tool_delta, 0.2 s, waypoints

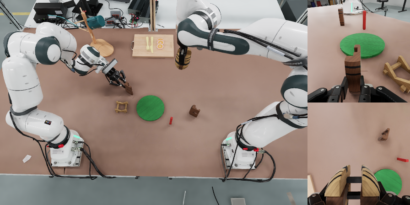R 150 755 638, 8 100 -2, -25 0 -97, 83. L -210 1060 662, 72 50 -49, -56 -1 -83, 26. Camera 1123, -1 90 44, 100 1 0

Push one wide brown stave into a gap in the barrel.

R500500500500500500461 L527496489501499500474
